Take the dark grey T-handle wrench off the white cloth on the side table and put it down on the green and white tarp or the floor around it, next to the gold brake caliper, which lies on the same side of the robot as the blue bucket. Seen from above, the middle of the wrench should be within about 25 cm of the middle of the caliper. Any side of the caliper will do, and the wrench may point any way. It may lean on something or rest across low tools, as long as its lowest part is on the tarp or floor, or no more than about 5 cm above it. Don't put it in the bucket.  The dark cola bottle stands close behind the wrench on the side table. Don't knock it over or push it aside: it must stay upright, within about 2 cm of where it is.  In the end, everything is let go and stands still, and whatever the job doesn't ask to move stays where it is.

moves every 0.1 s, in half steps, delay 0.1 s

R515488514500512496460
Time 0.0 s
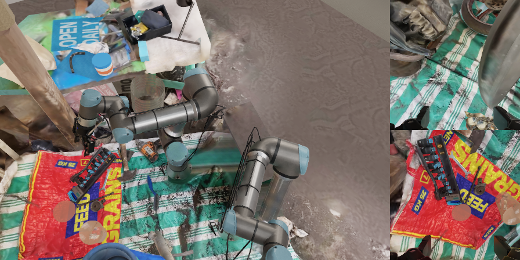C561 R368815399464588468564497423087 L535812250463587467434500575088

R529476530500522493460
R546458547500538488460
R559444560500548486490
R570438570499556483460
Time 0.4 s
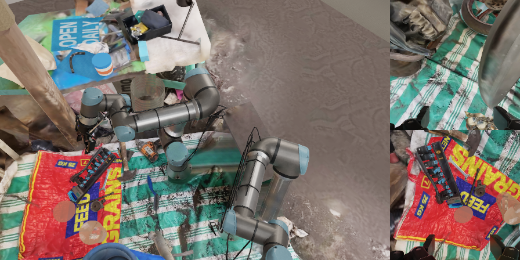C561 R371813402464589471557496418071 L535812250463587467434500575088

R575434573497560482460
R577432577496560481472
R579430578496562481474
R581430579493562481477
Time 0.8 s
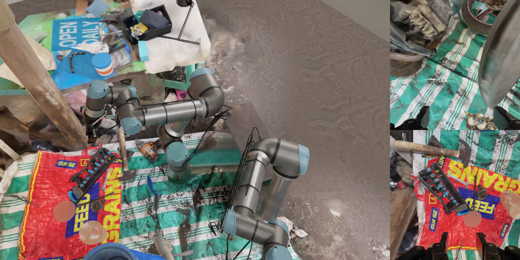C561 R380805411465591478535491407038 L535812250463587467434500575088

R581430579493564481489
R581430579492564483500
R579430578489564484500
R579430578488564485500
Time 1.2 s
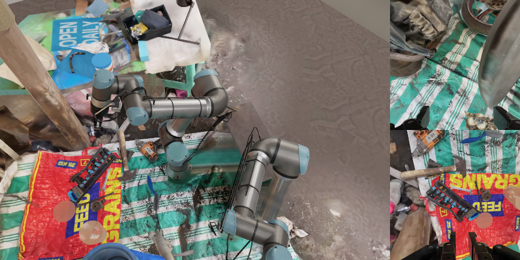C561 R389797420468593484509487401021 L535812250463587467434500575088

R580432576488564485500
R580432576485562486500
R578432575484562488500
R578432575483562489500
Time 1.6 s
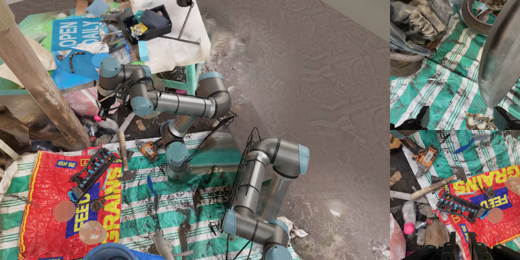C561 R399789430470595488482482403021 L535812250463587467434500575088

R578432575483564489500
R577432574482564491500
R578434572482564491500
R576434571481564493500
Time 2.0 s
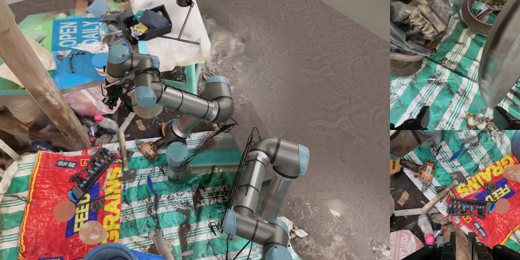C561 R408781439471595489456477413021 L535812250463587467434500575088

R576434571481564493500
R576434571480564494500
R575434573480564497500
R573434572479562499500
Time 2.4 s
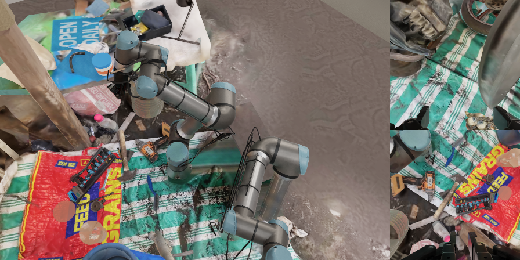C561 R417773447471595489434472430021 L535812250463587467434500575088

R573434572479562499500
R573434572480562502500
R573434572480564502500
R573434572481564504500
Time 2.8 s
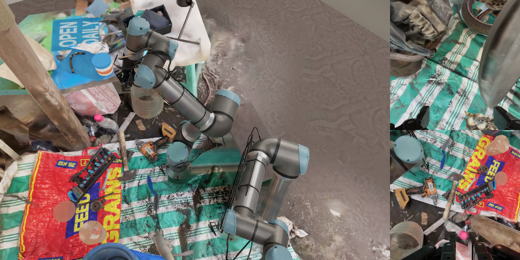C561 R426765456469594489419467452021 L535812250463587467434500575088

R573436572481564504500
R573436572481564507500
R573436572481564507500
R571436571482564510500
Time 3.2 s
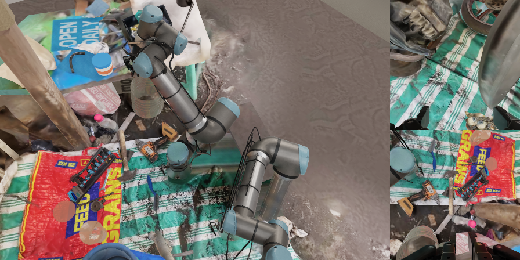C561 R435757465464593490410463478021 L535812250463587467434500575088

R571436571484564511500
R571436571484564511500
R573436572485564512500
R573436572485564512500
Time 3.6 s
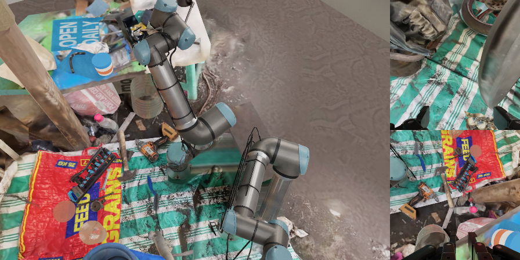C561 R443750473458591494409459505021 L535812250463587467434500575088

R573436572486564515500
R571436571488562516500
R570436572488562516500
R570436572489562517500
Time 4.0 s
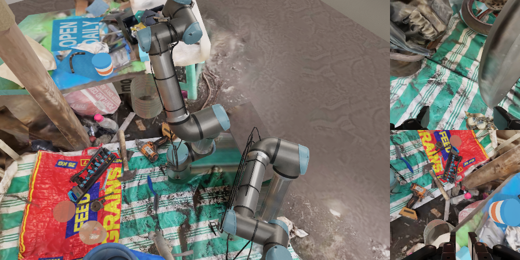C561 R452742482453588501417455531021 L535812250463587467434500575088

R570438572490564515500
R573438572492564516500
R573438572492564516500
R569442567494560517500
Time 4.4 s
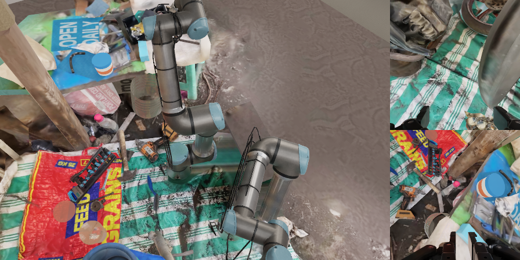C561 R461734491448585511431451554021 L535812250463587467434500575088

R566444565495558516500
R549460547497542512500
R532472532497528508500
R517484518499516506500
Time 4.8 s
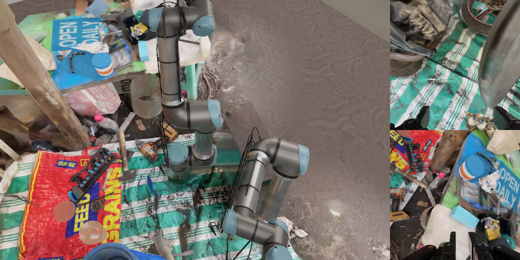C561 R468728498447582521449449569021 L535812250463587467434500575088

R508492510501508503500
R504496505
hold
hold
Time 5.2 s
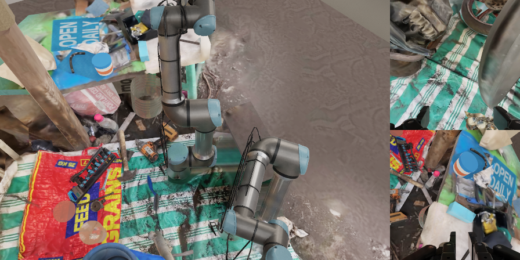C561 R470727500446581523453448571021 L535812250463587467434500575088

hold
R505508515500498496500
R519534557504490482500
R538572616509476463500
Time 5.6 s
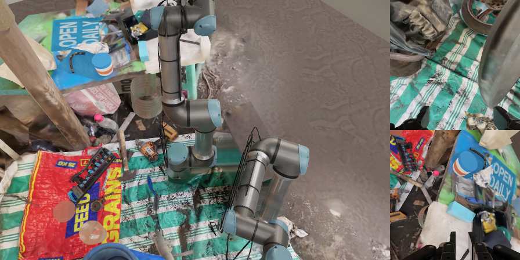C561 R470727500447581524453448571021 L535812250463587467434500575088

R558614680514460443500
R575652735516446425500
R561628696513454437500
R566644716511446429500
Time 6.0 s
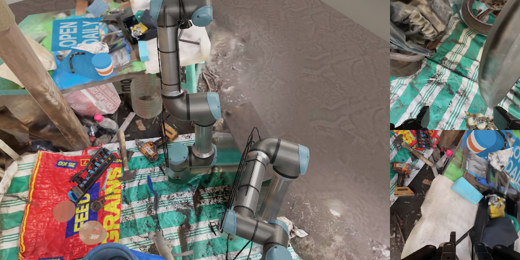C561 R476738519461590522434456561021 L535812250463587467434500575088

R566650723509440425500
R550618677507450440500
R549622682503448438500
R542610663500452443500
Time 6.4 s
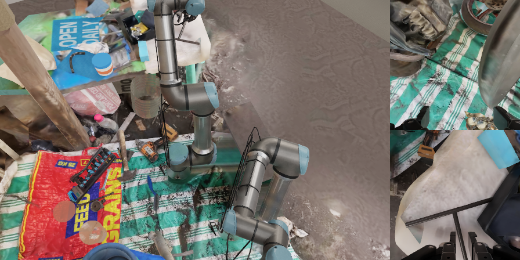C561 R484755544484597520412476542021 L535812250463587467434500575088

R533592636499460452500
R522566596498470466500
R512542560499482478500
R506524532500490488500
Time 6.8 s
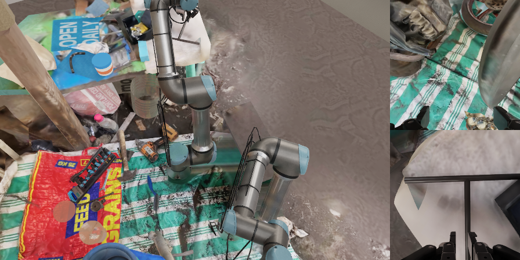C561 R488766560500598519404495526021 L535812250463587467434500575088

R503514518499494494500
R501508510
R499504506
R500502504
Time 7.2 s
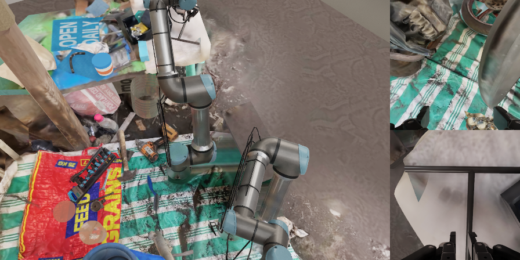C561 R489768563503598519403498523021 L535812250463587467434500575088

hold
hold
hold
hold
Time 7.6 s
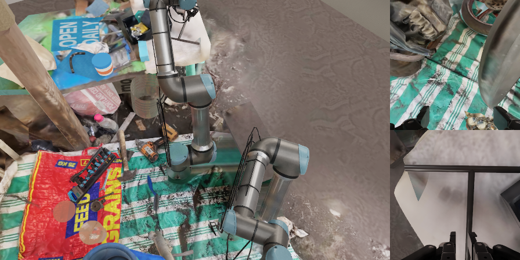C561 R489768563503598518403499523021 L535812250463587467434500575088

R493518507496500502500
R478550520490502505500
R471566527486502508500
R474560524487502509500
R481542516491502506500
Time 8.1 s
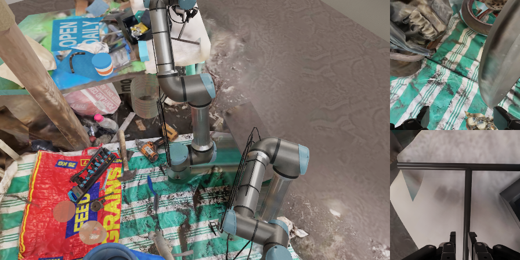C561 R487772565501599515403498523021 L535812250463587467434500575088

R489526510495500504500
R494514506
R496508502
R499504502
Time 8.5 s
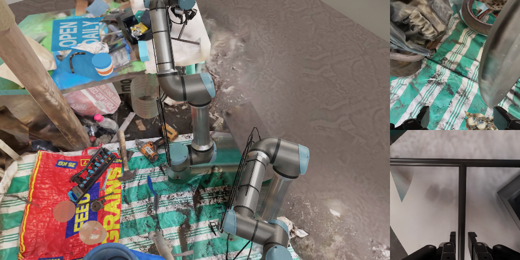C561 R485776566499599513403496523021 L535812250463587467434500575088

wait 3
R500502500
R499504502
R499506502
R499508502
R500506500
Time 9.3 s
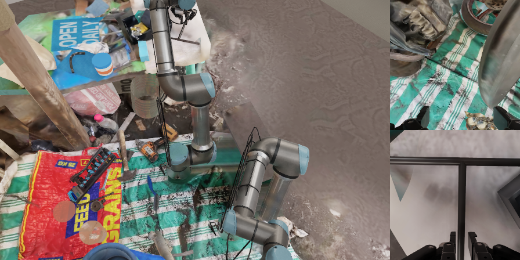C561 R485777567499599512403496523021 L535812250463587467434500575088

R499506497
R499504497
R499504497
R498504499
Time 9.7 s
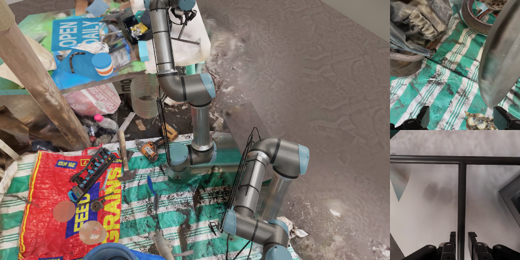C561 R485778567499599512403497523021 L535812250463587467434500575088

R500504500
R500506500
R500504500
R499506497
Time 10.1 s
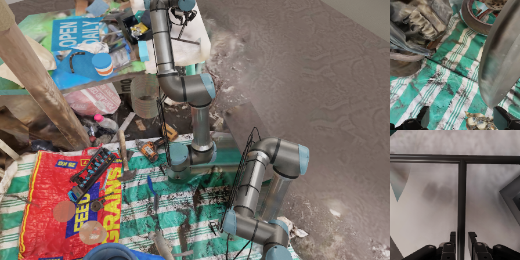C561 R485779567499599512403497523021 L535812250463587467434500575088

R499504497
R499506497
R499504497
R500504500
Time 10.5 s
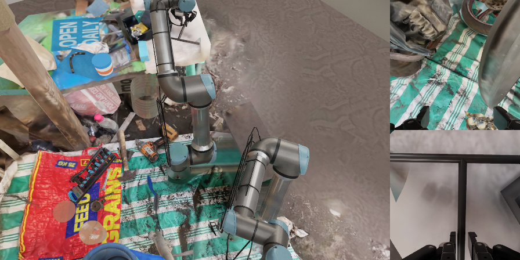C561 R485780567499599512403496523021 L535812250463587467434500575088

R500504500
R500504500
R500504500
R499504497500500500479
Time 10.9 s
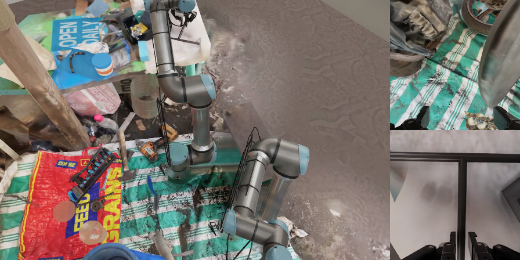C561 R485780567499599512403496523021 L535812250463587467434500575088

R500500500500500500479
R500500500500500500479
R500498500
R500496500500500500487
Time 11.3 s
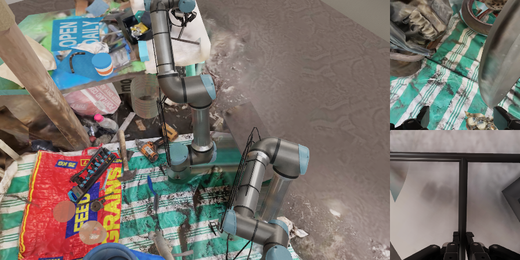C561 R485780567499599512403496523012 L535812250463587467434500575088

R500496500500500500488
R500496500500500500488
R502472489
R504448482504500498490
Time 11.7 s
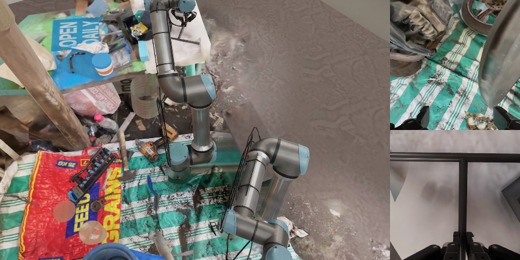C561 R485780567499599512403496523012 L535812250463587467434500575088

R515422450508502495490
R523402422511502490490
R531392394515502488490
R537384372518504486490
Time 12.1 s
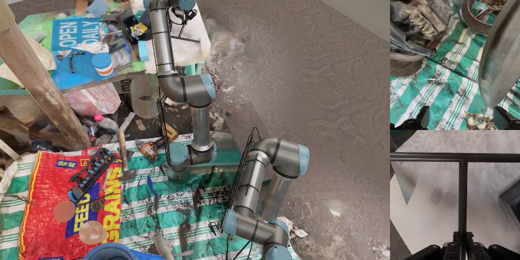C561 R487773563501599514403498524012 L535812250463587467434500575088

R531410394515502488490
R532412388515504488490
R534412385515504488490
R537402372517504487490
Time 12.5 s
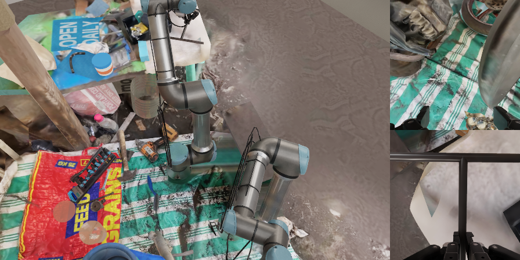C561 R491761549507598521403501525012 L535812250463587467434500575088

R540394360518504486490
R533418391515504488490
R533416386515504488490
R535410383517504487490
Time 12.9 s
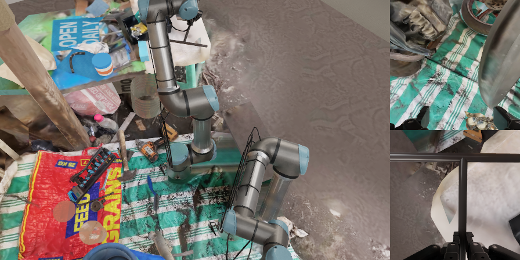C561 R495749535512596527404505526012 L535812250463587467434500575088

R538404375517504487490
R539398369518504486490
R531422397515504488490
R521446428510504492490
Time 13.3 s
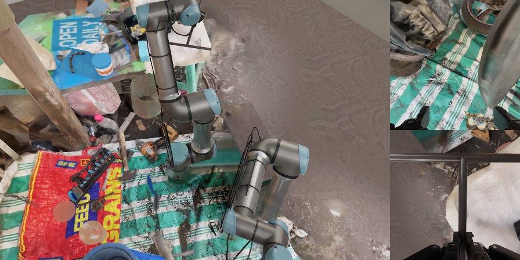C561 R499739521518593533405509528012 L535812250463587467434500575088

R512468458508502495490
R507484478
R505490489
R503494492
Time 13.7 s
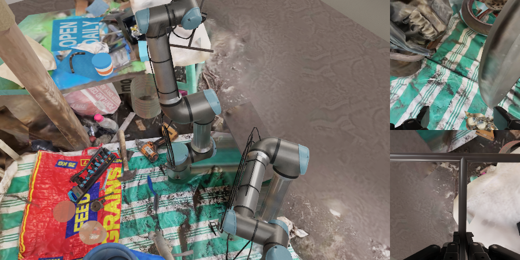C561 R501734514521591535405510530012 L535812250463587467434500575088

R502496497
R502498497
hold
hold
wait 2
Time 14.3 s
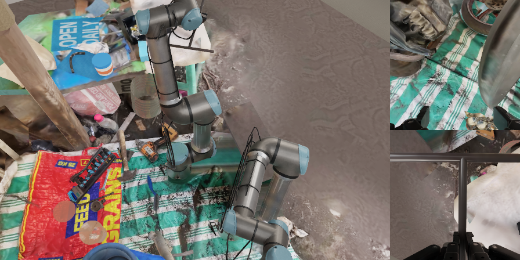C561 R501734514521591536405510530012 L535812250463587467434500575088

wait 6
R494500501
R479502503499498502490
R456502506499494502490
R429506508500488504490
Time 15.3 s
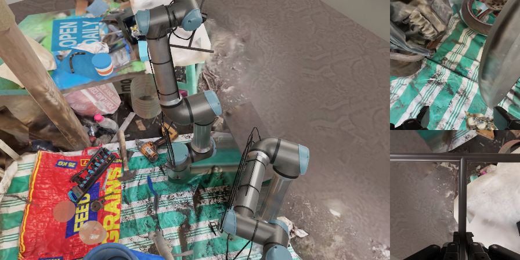C561 R500733514521591536405510530012 L535812250463587467434500575088

R399508510500484504490
R369512506501478506490
R343514499500474507490
R320516489502470508490
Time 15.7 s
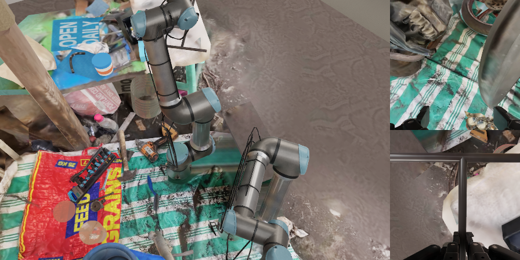C561 R489734515517591538403508524012 L535812250463587467434500575088

R301518475501468510490
R286520458501464510490
R276524440500462512490
R270526420498460511490
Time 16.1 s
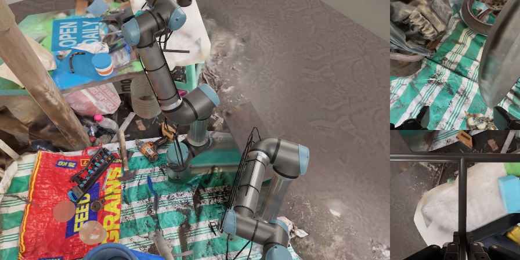C561 R466736513508591540401504511012 L535812250463587467434500575088

R269528398498458511490
R274530378498456511490
R284530358498454511490
R298532341497454512490
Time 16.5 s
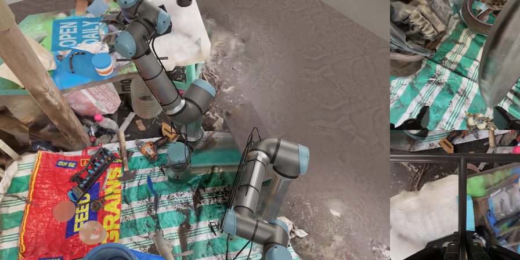C561 R438739502497592540400500493012 L535812250463587467434500575088

R316532326495454511490
R334534316495456511490
R356534308494456510490
R375534307495458508490
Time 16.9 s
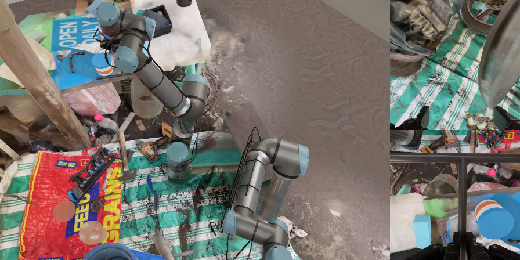C561 R415743482485592537403495474012 L535812250463587467434500575088

R397534311495460508490
R417532316494462506490
R435530328494466506490
R450528342494468506490
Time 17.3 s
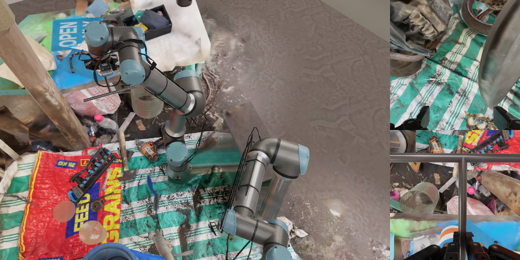C561 R401747459476592531409490459012 L535812250463587467434500575088

R465524360495472504490
R474522383495476504490
R484516405496482502490
R490512433498486503490
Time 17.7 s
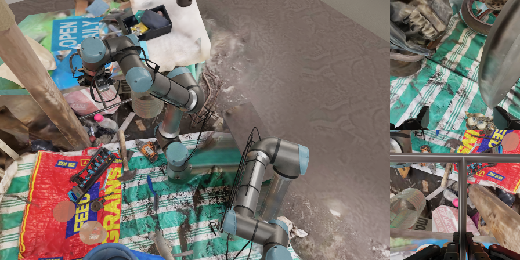C561 R396750442471592526415488448012 L535812250463587467434500575088

R494508456499492502490
R497506475
R499504487
R499502494
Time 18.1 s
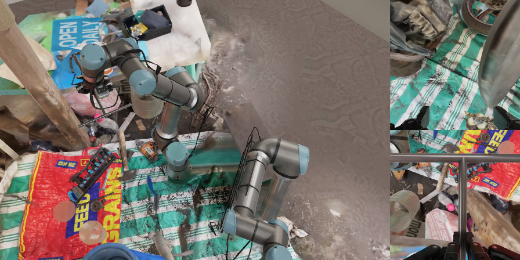C561 R395751435469592524418486445012 L535812250463587467434500575088

hold
hold
R496506491
R488520467499494497490
R478542430497490493490
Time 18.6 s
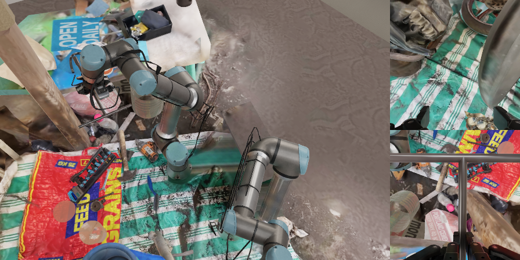C561 R395752434469592524418486444012 L535812250463587467434500575088

R470572385496484491490
R469606334495478485490
R479640289496472481490
R487618324498476485490
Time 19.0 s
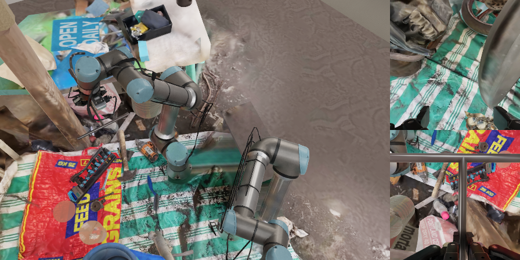C561 R392759422471593521421489440012 L535812250463587467434500575088

R506644298499472483490
R534670276500470481490
R536642317501476484490
R567674294503472480490
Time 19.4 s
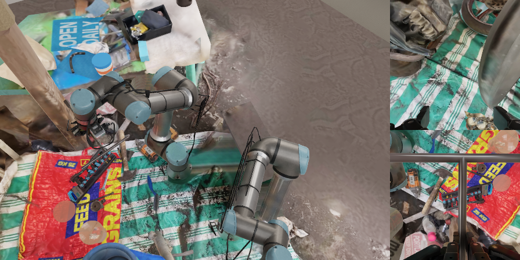C561 R391776398475595517428494431012 L535812250463587467434500575088

R557632352502478485490
R593668329506474483490
R631704320510468480490
R616672356508474484490
